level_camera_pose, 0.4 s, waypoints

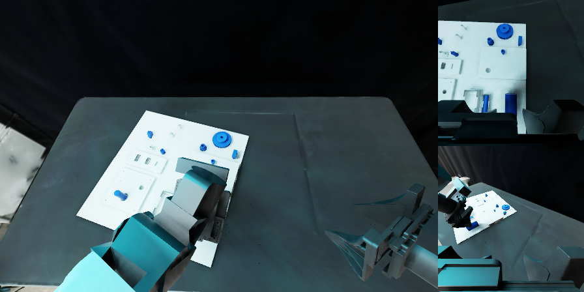R 218 369 54, -48 53 70, 83 0 56, 73. L -54 467 77, 13 87 47, 96 1 -27, 59. Camera 530, -2 86 51, 100 3 0
R554592263452553570583500556073 L487617269513587547596501473059

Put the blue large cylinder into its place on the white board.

L487625271513587548596501473059
